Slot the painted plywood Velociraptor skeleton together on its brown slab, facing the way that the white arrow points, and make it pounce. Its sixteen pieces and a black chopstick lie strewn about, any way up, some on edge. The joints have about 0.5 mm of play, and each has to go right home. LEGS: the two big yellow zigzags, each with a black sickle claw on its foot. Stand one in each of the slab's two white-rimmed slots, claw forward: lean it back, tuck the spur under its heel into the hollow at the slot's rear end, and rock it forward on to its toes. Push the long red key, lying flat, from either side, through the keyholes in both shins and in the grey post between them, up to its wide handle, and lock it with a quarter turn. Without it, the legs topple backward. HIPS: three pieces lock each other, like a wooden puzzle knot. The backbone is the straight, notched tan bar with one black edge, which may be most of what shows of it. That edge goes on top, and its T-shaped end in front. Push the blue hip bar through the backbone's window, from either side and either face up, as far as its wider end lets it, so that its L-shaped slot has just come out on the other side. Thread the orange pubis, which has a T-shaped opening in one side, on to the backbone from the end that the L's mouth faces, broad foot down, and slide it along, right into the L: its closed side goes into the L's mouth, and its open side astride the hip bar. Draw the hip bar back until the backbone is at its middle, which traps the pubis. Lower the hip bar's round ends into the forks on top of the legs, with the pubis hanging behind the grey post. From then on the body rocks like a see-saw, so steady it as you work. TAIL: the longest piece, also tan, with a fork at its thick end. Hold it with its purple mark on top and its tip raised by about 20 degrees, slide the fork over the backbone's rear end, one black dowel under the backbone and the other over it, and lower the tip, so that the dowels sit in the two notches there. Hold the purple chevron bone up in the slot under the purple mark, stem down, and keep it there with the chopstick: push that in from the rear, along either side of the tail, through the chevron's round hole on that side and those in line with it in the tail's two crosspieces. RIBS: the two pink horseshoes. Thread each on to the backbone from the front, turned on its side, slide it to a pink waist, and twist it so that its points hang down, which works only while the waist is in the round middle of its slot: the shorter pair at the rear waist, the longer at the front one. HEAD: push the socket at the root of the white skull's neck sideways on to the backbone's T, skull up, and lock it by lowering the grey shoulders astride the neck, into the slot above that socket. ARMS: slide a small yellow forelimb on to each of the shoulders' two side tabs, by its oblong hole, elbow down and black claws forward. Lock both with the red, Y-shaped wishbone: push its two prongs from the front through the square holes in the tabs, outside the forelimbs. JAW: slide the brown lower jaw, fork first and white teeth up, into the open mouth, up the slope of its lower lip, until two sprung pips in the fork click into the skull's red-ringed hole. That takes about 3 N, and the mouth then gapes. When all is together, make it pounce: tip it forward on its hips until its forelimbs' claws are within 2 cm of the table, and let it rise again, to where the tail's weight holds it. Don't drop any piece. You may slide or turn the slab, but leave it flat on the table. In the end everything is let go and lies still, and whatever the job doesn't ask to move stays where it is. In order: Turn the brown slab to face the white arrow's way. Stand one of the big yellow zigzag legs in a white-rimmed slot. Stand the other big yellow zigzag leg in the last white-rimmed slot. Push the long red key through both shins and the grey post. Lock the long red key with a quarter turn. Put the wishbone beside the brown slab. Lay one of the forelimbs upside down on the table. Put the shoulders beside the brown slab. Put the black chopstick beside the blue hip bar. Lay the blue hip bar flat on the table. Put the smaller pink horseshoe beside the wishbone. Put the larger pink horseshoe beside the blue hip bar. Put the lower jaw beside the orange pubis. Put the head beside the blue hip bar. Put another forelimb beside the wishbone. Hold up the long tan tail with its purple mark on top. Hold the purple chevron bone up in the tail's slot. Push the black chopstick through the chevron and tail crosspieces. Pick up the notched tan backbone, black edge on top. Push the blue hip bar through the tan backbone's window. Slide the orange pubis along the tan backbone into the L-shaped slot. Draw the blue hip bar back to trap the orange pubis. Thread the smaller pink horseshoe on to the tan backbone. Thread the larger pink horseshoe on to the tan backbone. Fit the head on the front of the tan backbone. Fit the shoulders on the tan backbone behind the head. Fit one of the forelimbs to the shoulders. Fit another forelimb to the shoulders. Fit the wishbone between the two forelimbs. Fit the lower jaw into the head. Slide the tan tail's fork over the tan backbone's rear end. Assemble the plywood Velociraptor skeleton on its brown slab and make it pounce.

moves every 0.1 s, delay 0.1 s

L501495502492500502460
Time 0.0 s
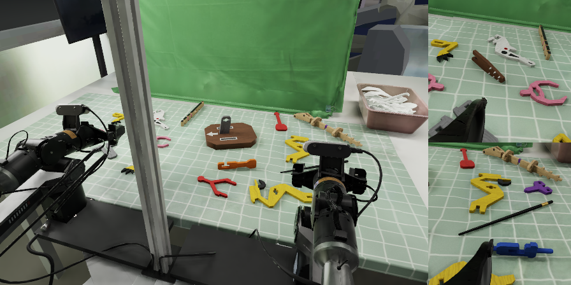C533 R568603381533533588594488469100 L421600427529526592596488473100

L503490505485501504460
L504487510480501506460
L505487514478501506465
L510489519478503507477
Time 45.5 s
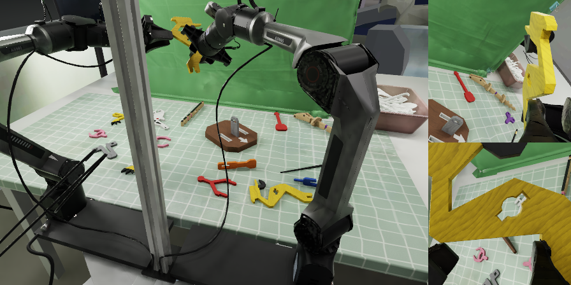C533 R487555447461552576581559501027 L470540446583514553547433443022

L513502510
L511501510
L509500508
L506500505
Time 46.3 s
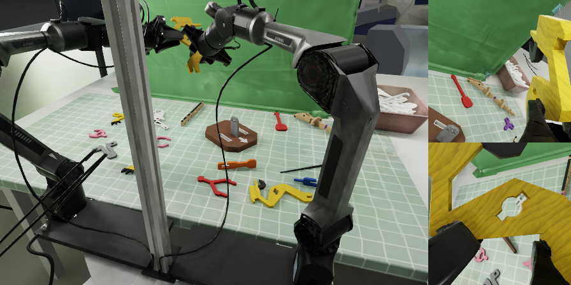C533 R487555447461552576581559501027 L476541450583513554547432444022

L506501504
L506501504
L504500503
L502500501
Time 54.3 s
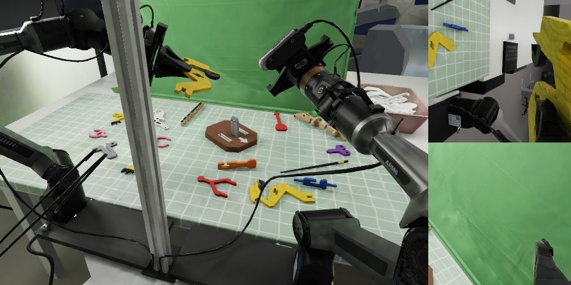C533 R537540405478489597569428508024 L486547399593535498535407493008

R483510491505493486500 L499471507493492492492
R478512490505490484500 L499472506494492492492
R470509490506486483500 L499477505495494493492
R463505491507483483500 L498485504498495495492
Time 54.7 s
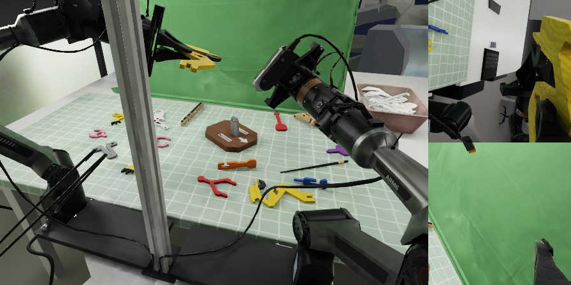C533 R531543402469488594555417508024 L487539401596529503529404505008

R458498493507481486500 L497493503501498498492
R456494497507480488500 L498495502
R469495500504485492500 L498495502
R472492499505486495500 L498496501
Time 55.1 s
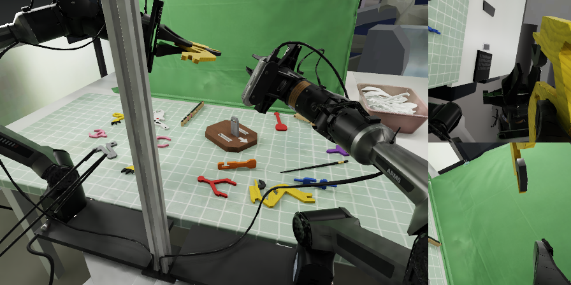C533 R518543399449488585538408509024 L487537402596527504527404507008

R473492498505487495500 L498497502
R473492498505487495500 L498498502
R480493499504491497500 L499498501
R483494499503492499500
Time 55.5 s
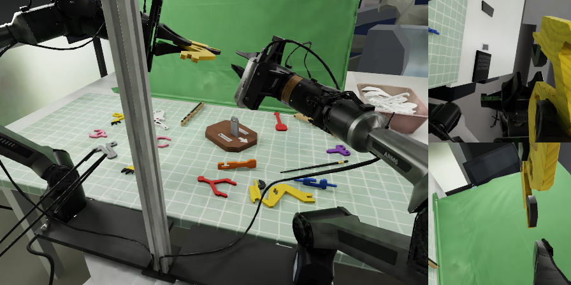C533 R510541397437486577530405508024 L487536401596526504526404507008

R485495500503493499500
R486494500502493499500
R487494500502493499500
R488495500502494500500
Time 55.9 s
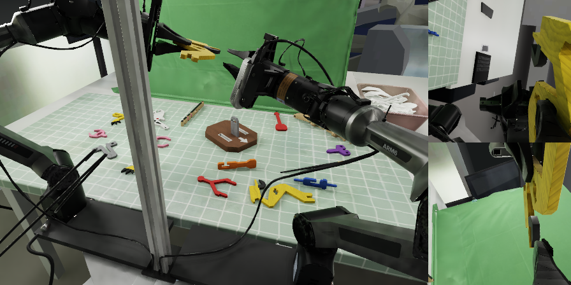C533 R506539396432485572527404506024 L487536402596526505526404506008

R488496500502494499500
R488497500501494499500
R489496501501495500500
R492497501500496500500
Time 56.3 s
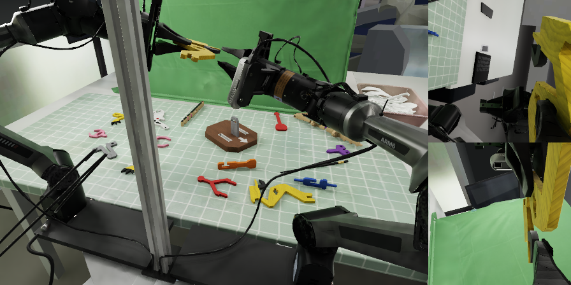C533 R503538395428484567525403504024 L487536402596526505526404506008

R495498502
R497498503
R497499503
R497500503
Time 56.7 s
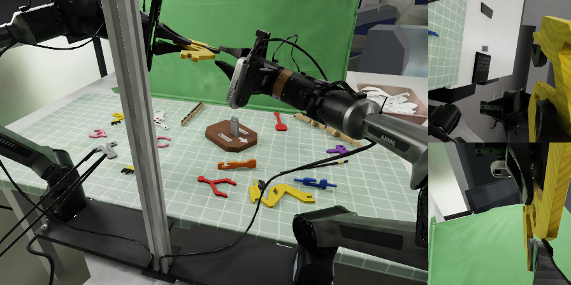C533 R502538395426484566524403503024 L487536402596526505526404506008

R498500502
hold
hold
hold
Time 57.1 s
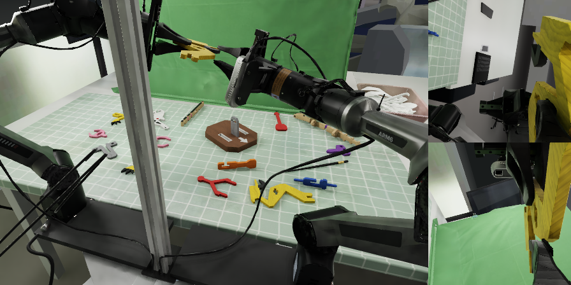C533 R501538396426484565525403505024 L487536402596526505526404506008

hold
hold
R496500504
R492500509500500501500
R489499513
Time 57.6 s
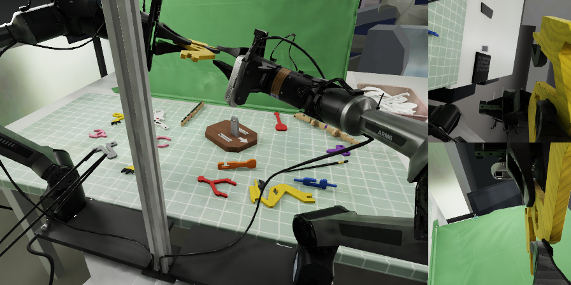C533 R500538396425484564525403506024 L487536402596526505526404506008

R490499515500501502500
R492499514
R493498512
R494498510
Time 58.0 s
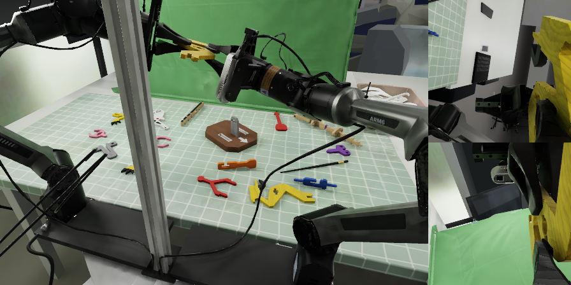C533 R496537400424483563527404506024 L487536402596526505526404506008

R495498510
R496499508
R496499508
R496499508
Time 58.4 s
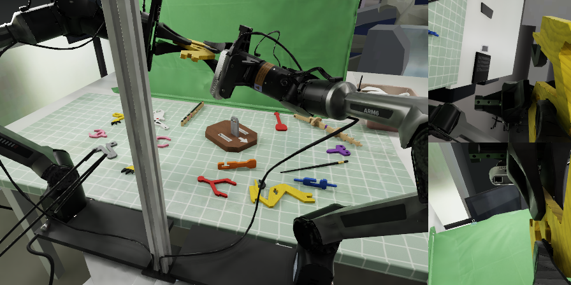C533 R493537402425483563527404506024 L487536402596526505526404506008

R497499508
R499500506
R500500504
R501501502
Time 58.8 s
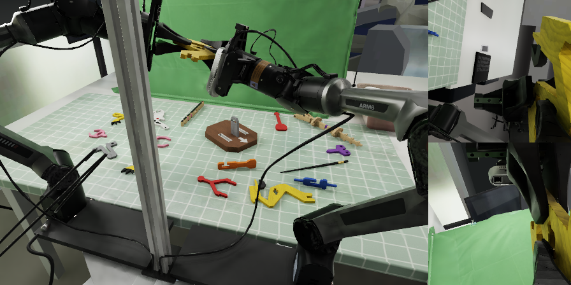C533 R492536404425483563527404506024 L487536402596526505526404506008

R501501502
R502501502
R502501502
R502501502
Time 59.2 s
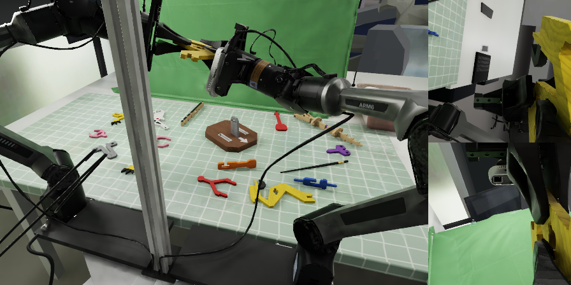C533 R492536404425483564527404506024 L487536402596526505526404506008

hold
hold
hold
R500500500500501500476
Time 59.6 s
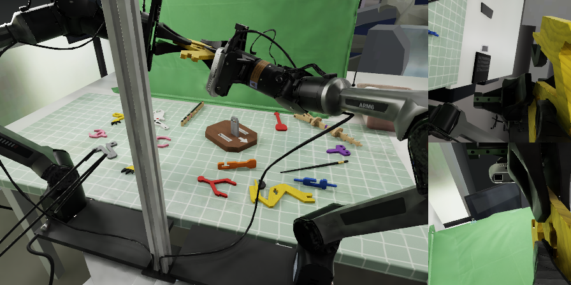C533 R492536404425483564527404506024 L487536402596526505526404506008

R500500500500500500476
R500500500500500500490
R500500500500500500493
R500500499500500500493
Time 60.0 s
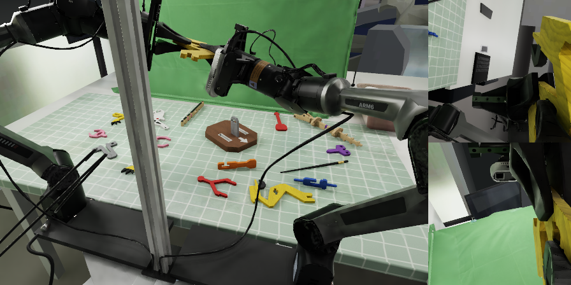C533 R492537404426483565526404506008 L486536402596526505525403506008

R500500499500500500493
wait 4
L500501500500500500514
L500501500500500500513
L500501500500500500510
hold
hold
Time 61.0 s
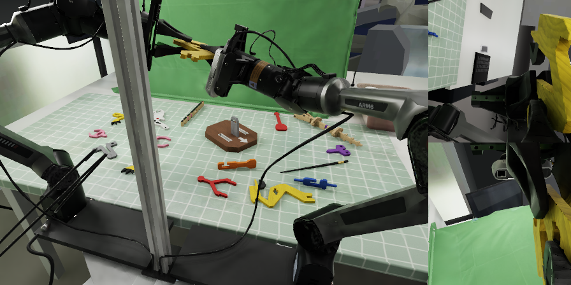C533 R492537405426484565526404506008 L486536402596526505525403506019

hold
L492499500
L486497500
L484496498
L488498496
L490499495
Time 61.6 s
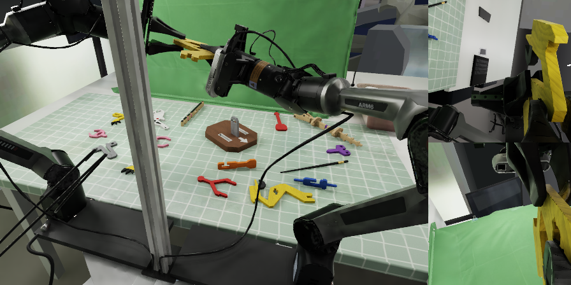C533 R492537405426484565526404506008 L483534403597525507525403506019

L491499496
L491498496
L491498495
L491498495
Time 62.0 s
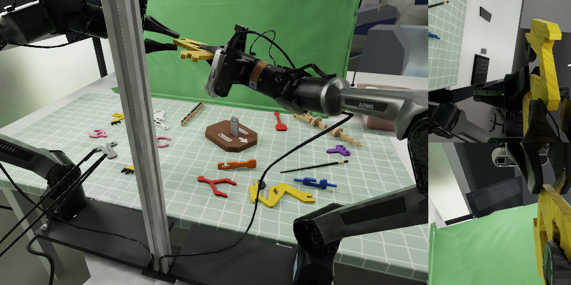C533 R492537405426484565526404506008 L480534403597525507525403506019

L491497495
L494498495
L497498495
L498498496
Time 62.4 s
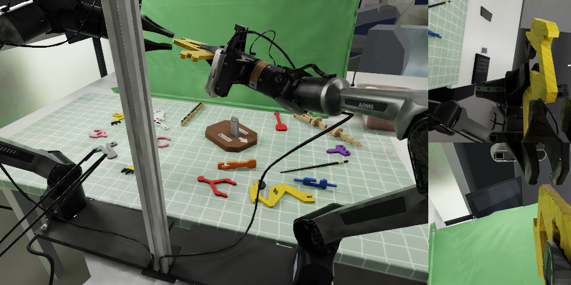C533 R492537405426484565526404506008 L477533402596525507525403506019

L499498497
L499498497
L500498496
L500498497
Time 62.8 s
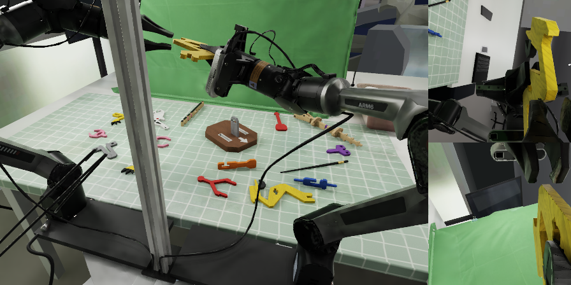C533 R492537405426484565526404506008 L477533402596526506525403506019

L500499498
hold
hold
hold
